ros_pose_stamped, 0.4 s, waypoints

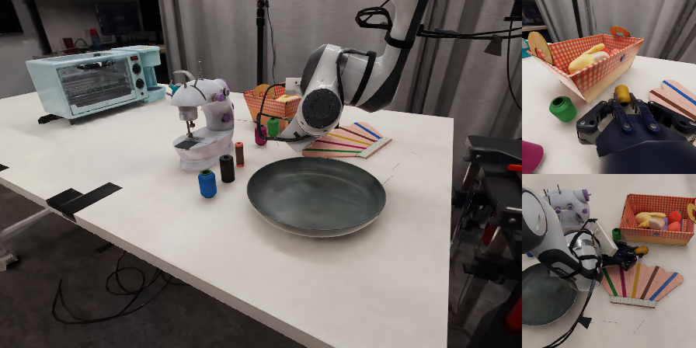R 583 -292 20, 25 -87 -42, -96 -28 0, 31. Camera 390 518 320, 36 -80 -49, -92 -39 -3
pose: {position: {x: 0.5831, y: -0.2924, z: 0.0202}, orientation: {x: 0.674, y: -0.507, z: 0.429, w: 0.323}}
gripper: {position: 0.0305}

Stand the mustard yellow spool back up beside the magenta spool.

pose: {position: {x: 0.5697, y: -0.2807, z: 0.0512}, orientation: {x: 0.651, y: -0.546, z: 0.427, w: 0.309}}
gripper: {position: 0.0000}
